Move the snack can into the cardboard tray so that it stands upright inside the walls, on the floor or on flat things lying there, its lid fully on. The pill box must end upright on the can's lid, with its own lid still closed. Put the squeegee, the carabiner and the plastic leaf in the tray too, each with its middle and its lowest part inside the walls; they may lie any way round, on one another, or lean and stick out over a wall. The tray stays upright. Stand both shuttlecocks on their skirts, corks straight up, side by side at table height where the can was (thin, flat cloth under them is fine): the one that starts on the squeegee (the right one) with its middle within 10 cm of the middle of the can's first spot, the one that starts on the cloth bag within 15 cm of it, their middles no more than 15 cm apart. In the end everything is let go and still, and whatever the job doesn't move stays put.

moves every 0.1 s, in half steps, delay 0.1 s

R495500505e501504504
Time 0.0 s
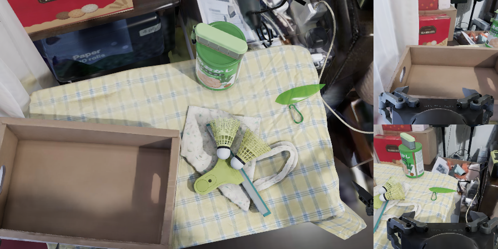C573 R587741306461558572588501547103e619694162 L428740273504558582600500495104e473707135

R478500521502498507500e506518518
R452498544507496512500e513538538
R433500561510494517500e518552558
R409500574511492521500e524562578
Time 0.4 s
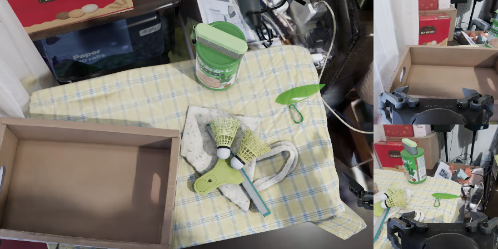C573 R580740312457553573587504549103e621699167 L428740273504558582600500495104e473707135

R395498583509490521500e527568598
R381496586510488519500e526568616
R375496586509486515500e527562629
R372500581508484510500e527550639
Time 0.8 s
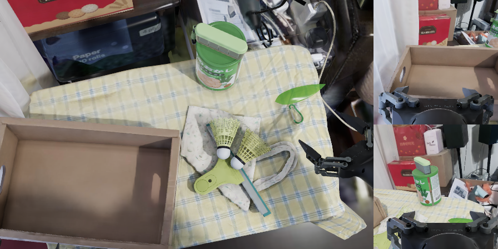C573 R559739328445541573582512555103e626711187 L428740273504558582600500495104e473707135

R380502577507484506500e525536645
R392508570504486499500e524520642
R412514564504488493500e521506637
R430518559505490489500e520494627
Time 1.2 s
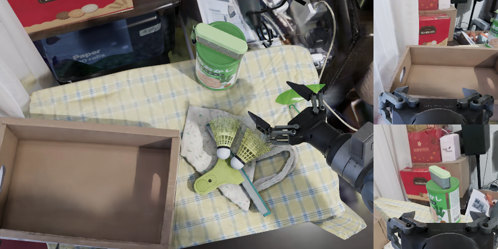C573 R535740343437536568576512564103e631718214 L428740273504558582600500495104e473707135

R451524556503494486500e519484612
R471524550504496484500e515478595
R487520544503498486500e514476576
R496516534503500488500e511480554
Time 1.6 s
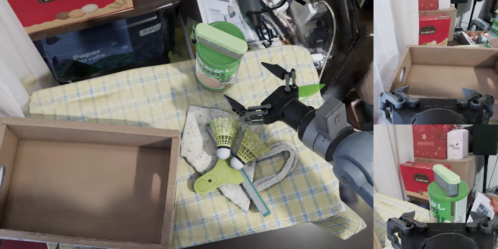C573 R526744353437540567574504567103e634715235 L428740273504558582600500495104e473707135

R501512521502500492500e506486533
R502506509e503494511
R503504503
hold
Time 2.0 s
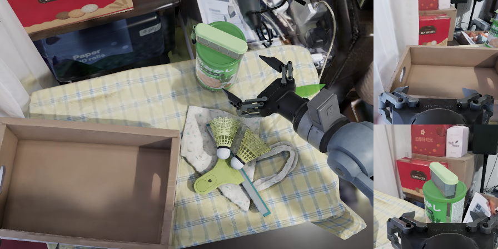C573 R526745357439542567574500567103e635713242 L428740273504558582600500495104e473707135

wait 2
R496504509
R492510516
R481516528
R475522535
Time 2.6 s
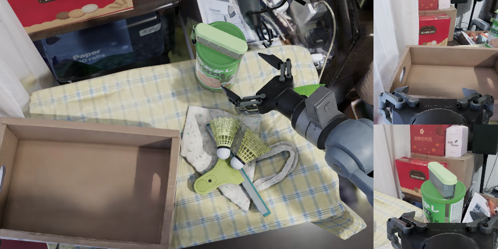C573 R525747359439542567574499567103e633714244 L428740273504558582600500495104e473707135

R474522539e474510539
R474522537e476506537
R475520535
R473520532
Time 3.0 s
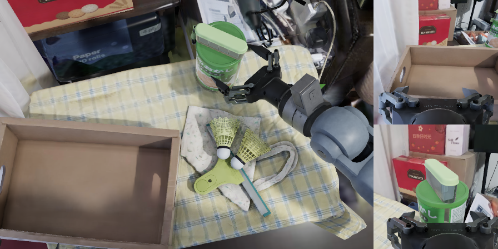C573 R520751366439542567574499567103e628716250 L428740273504558582600500495104e473707135

R478516523
R483512516
R487506509
R490504508
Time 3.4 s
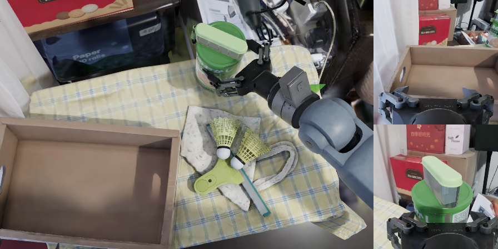C573 R516754371439542567574499567103e624718254 L428740273504558582600500495104e473707135

R493502502500500500479
R496500499500500500479e504494507
R496500499500500500484e505494505
R498500500500498500485
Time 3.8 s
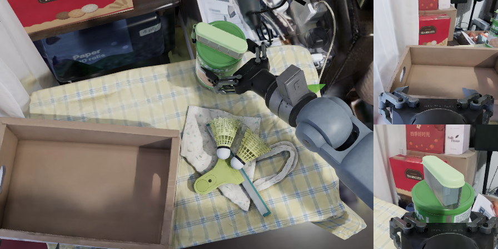C573 R515754372440542568574499567098e623718255 L428740273504558582600500495104e473707135

R498500500500498500485
R500500500500500500485
R500490500
R500480500
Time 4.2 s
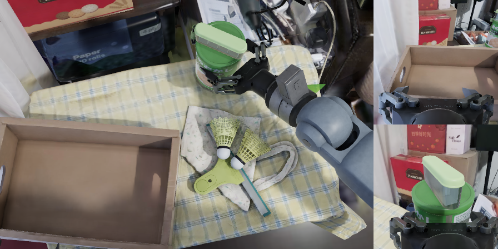C573 R515754371439542567574499567098e623718255 L428740273504558582600500495104e473707135

R498456500
R499434504
R497410505
R495404503e522470526
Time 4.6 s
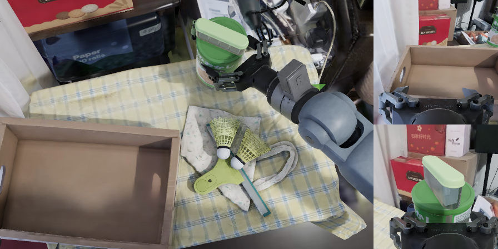C573 R515747371440544567574500567098e624716257 L428740273504558582600500495104e473707135

R485402500e518468534
R478408497
R466422487
R464430489e498480534
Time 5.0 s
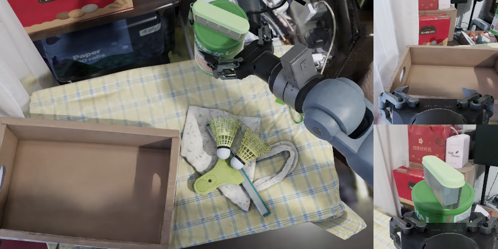C573 R513731371440544567575499567098e626712262 L428740273504558582600500495104e473707135

R467446492e505472536
R479462495
R490480498
R494490499e506490508
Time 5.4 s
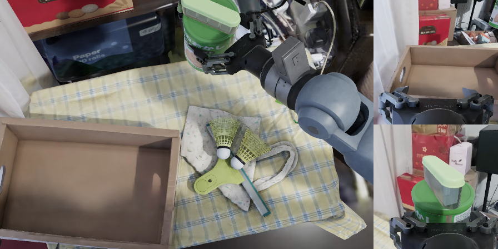C573 R509723369440543567574499567098e626709267 L428740273504558582600500495104e473707135

R496494499e507490506
R500494502
R500492502
R500492502
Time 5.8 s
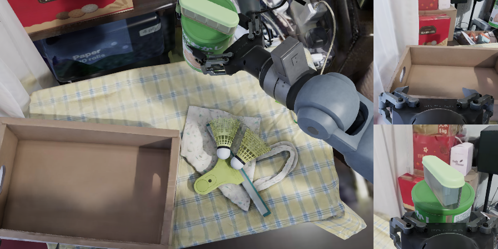C573 R508723369440543567574499567098e626708267 L428740273504558582600500495104e473707135

R500494500
hold
hold
hold
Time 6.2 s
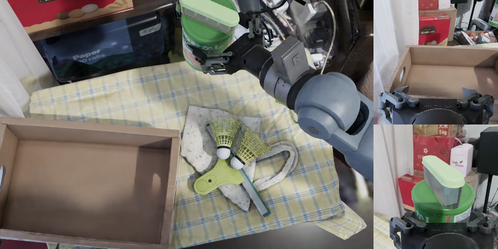C573 R508722369439542567574499567098e627708268 L428740273504558582600500495104e473707135

hold
R487500493500496500490
R477500484500494500490
R457502466498488500490e504476524
R441502454498484500490e504470534
R455498466500486498490
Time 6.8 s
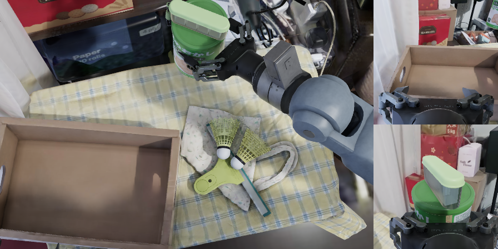C573 R502722365436543563570500571098e626706270 L428740273504558582600500495104e473707135

R455500466500486498490
R447500458499484498490
R435500448498482500490e489474536
R453498465500488500490e499464537
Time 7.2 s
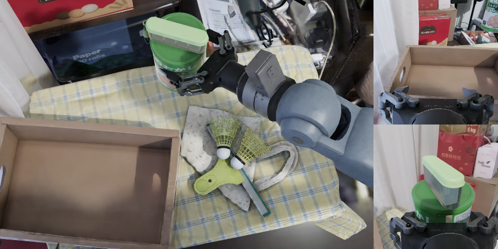C573 R492723357430544556562500578098e625703274 L428740273504558582600500495104e473707135

R460500469500488498490
R452502463499486498490
R438502451499482498490
R456502468500488500490e488474532
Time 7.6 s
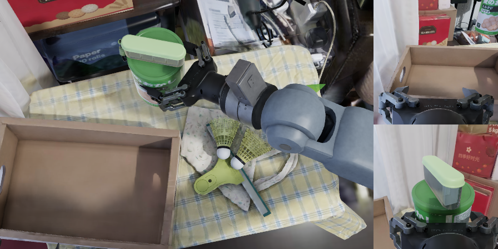C573 R482722349425545549554499584098e623699280 L428740273504558582600500495104e473707135

R458502471500490500490e489468534
R454504468500486498490
R439502454500482500490
R458502469500488498490
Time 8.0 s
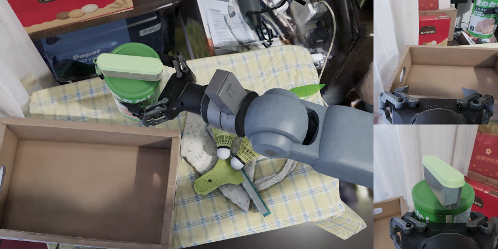C573 R472722341421545541546499589098e619696286 L428740273504558582600500495104e473707135

R458504469499488498490e478476531
R449502464498486500490e472470536
R439502456500484500490
R456502468500488500490
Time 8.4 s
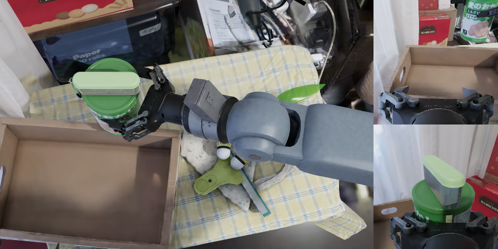C573 R463722334417545533537500593098e614693291 L428740273504558582600500495104e473707135

R456504468500488500490
R451502465500486500490e466478529
R438504451500482500490e458474535
R460502471502488500490
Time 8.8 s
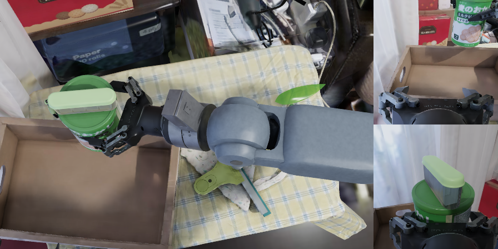C573 R453723326414545525528500596098e607691295 L428740273504558582600500495104e473707135

R460502471500488500490
R449504464500486500490
R438500453500484502490e448484526
R458504469500488500490e464478522
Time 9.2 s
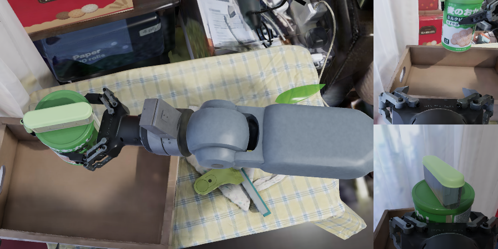C573 R443722318412544517518500598098e600689299 L428740273504558582600500495104e473707135

R459504473500488500490
R449504466500486502490
R438504453500484502490
R458504471502490500490
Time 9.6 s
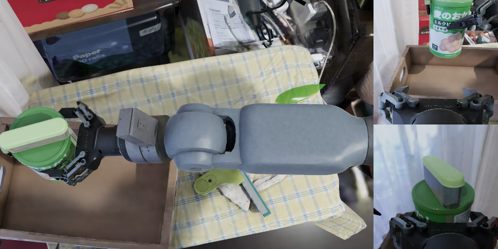C573 R433723311410543508509500600098e592687302 L428740273504558582600500495104e473707135

R461512474502490500490e462490511
R454524468500486500490e454492509
R455526466500486500490
R469544482500492500490
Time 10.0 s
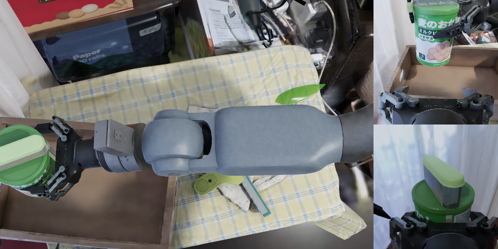C573 R424725303409542500499500600098e583687304 L428740273504558582600500495104e473707135

R480564489
R486570488498498500490
R492566492
R496562499
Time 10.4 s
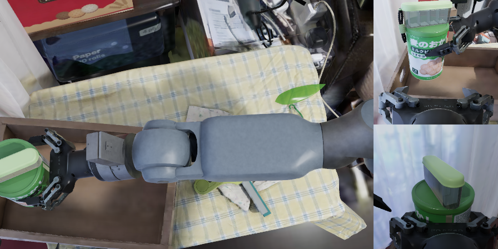C573 R420735301409542497496499600098e579690302 L428740273504558582600500495104e473707135

R500560500
R499548498
R499530498
R499526496
